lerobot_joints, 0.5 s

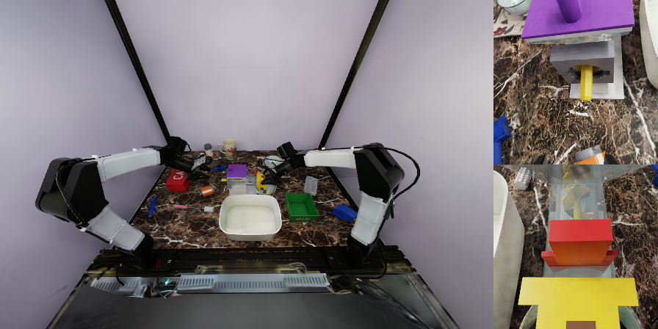R joints 33 106 74 -23 -39 -44, 323 -74 116, 3 76 -65, 100 -5 0, 42. L joints -14 88 65 -36 39 66, 324 204 161, 22 -71 -67, -97 -7 -24, 41. Camera -170 14 643, 76 -1 -65, -1 -100 0
{"right_j1.pos": 32.6, "right_j2.pos": 106.5, "right_j3.pos": 73.7, "right_j4.pos": -23.4, "right_j5.pos": -39.0, "right_j6.pos": -43.6, "right_grip.pos": 45, "left_j1.pos": -14.3, "left_j2.pos": 88.1, "left_j3.pos": 64.7, "left_j4.pos": -35.8, "left_j5.pos": 39.3, "left_j6.pos": 66.4, "left_grip.pos": 44}

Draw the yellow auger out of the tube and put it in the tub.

{"right_j1.pos": 32.6, "right_j2.pos": 106.5, "right_j3.pos": 73.7, "right_j4.pos": -23.4, "right_j5.pos": -39.0, "right_j6.pos": -43.6, "right_grip.pos": 33, "left_j1.pos": -18.0, "left_j2.pos": 90.2, "left_j3.pos": 66.0, "left_j4.pos": -35.5, "left_j5.pos": 38.8, "left_j6.pos": 68.8, "left_grip.pos": 43}
